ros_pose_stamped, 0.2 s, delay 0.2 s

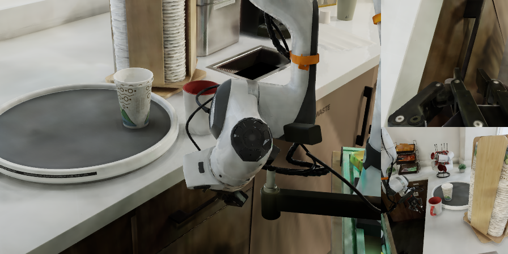R 362 43 -60, 30 -60 -74, -85 18 -49, 26. Camera 177 1014 613, 21 -86 -46, -97 -23 0
pose: {position: {x: 0.3616, y: 0.0429, z: -0.0596}, orientation: {x: 0.531, y: -0.768, z: 0.355, w: 0.049}}
gripper: {position: 0.0257}

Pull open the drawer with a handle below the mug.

pose: {position: {x: 0.3683, y: 0.0484, z: -0.0801}, orientation: {x: 0.531, y: -0.769, z: 0.352, w: 0.041}}
gripper: {position: 0.0263}
